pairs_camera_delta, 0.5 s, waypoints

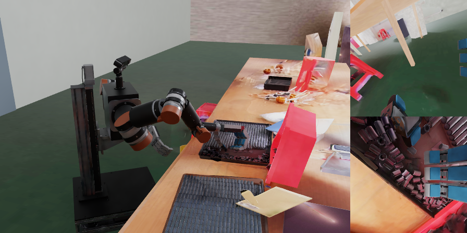R 304 181 1867, -1 100 6, -99 -1 11, 22, tips -99 -68 134, -92 -100 129, -67 -117 126, -41 -133 122. L -102 223 2760, 76 18 63, 55 35 -76, 144, tips -104 36 147, -157 204 127, -126 221 126, -95 234 127. Base. Head -33 30. Camera 854, 0 -94 -34

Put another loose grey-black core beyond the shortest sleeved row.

R: position x=-2 y=+26 z=+7 rotation rx=-0.1 ry=+0.0 rz=+0.1 grip=+1 thumb thumb_x=+0 thumb_y=+0 thumb_z=+0 middle middle_x=+0 middle_y=+0 middle_z=+0 ring ring_x=+0 ring_y=+1 ring_z=+0 | L: position x=+0 y=+0 z=+0 grip=+1 thumb thumb_x=+0 thumb_y=+0 thumb_z=+0 index index_x=+0 index_y=+1 index_z=+0 middle middle_x=+0 middle_y=+0 middle_z=+0 | base forward=+0 left=+0 turn_left=+0.0
